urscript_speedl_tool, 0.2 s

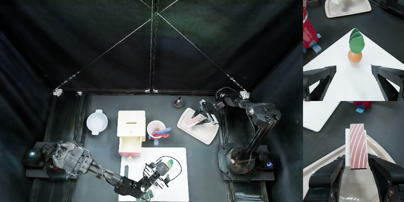R 277 1167 436, -76 55 -35, -41 0 91, 36. L 78 1129 158, 49 71 50, 71 1 -71, 63. Camera 1235, 2 90 43, 100 -2 0

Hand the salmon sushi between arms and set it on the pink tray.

speedl(in_tool([-0.025, 0.023, -0.003, -0.04, 0.00, 0.04]), a=5) # right
rq_move(165) # right
speedl(in_tool([0.000, 0.001, 0.008, 0.00, 0.01, -0.01]), a=5) # left
rq_move(0) # left
